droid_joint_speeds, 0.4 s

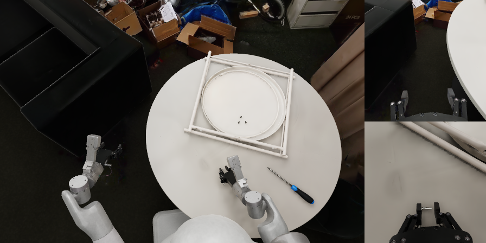R joints -36 19 -8 -133 13 50 -4, 318 -167 44, 67 19 -72, 28 -96 0, 22. L joints 3 9 -25 -115 21 53 -58, 457 326 136, 77 -23 -59, -26 -97 4, 71. Camera 128 49 1113, 39 -4 -92, -11 -99 0

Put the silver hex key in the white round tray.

[-0.11, -0.04, -0.06, -0.02, -0.05, -0.09, -0.07, 0.69, 0.00, 0.00, 0.00, 0.00, 0.00, 0.00, 0.00, 0.00]
